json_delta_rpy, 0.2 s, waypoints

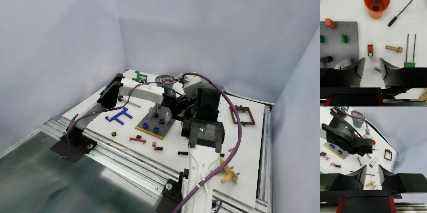R 195 -246 297, 87 38 -31, 49 -76 43, 39. L 353 -140 61, 72 -2 -69, 0 -100 2, 50. Camera -290 -340 692, 68 37 -63, 47 -88 -1

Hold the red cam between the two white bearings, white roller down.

{"right": {"position": {"x": 4.1, "y": 0.6, "z": 3.7}, "rotation": {"roll": 0.4, "pitch": -0.8, "yaw": -0.1}, "grip": 0.45}, "left": {"position": {"x": 2.1, "y": 4.2, "z": 0.0}, "rotation": {"roll": 0.8, "pitch": -0.5, "yaw": 0.8}}}
